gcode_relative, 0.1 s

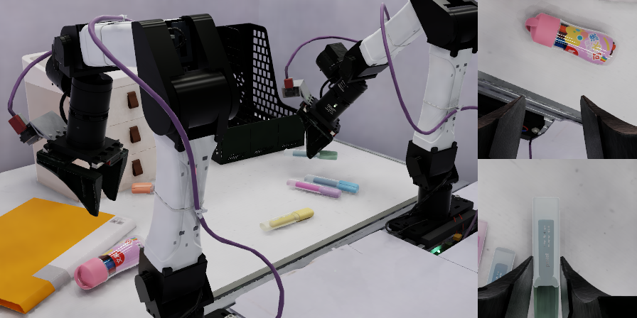R 323 -301 61, 53 37 -76, 58 -82 1, 24. L 229 289 152, 20 11 -97, 50 -87 0, 53. Camera -589 723 580, 69 -62 -37, -66 -75 0

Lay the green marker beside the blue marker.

T1 G91 G1 X-8.0 Y-2.0 Z-0.3 A0.1 B0.1 C-1.6 S0.3
T2 G91 G1 X0.0 Y0.0 Z0.0 A0.0 B0.0 C0.0 S52.0
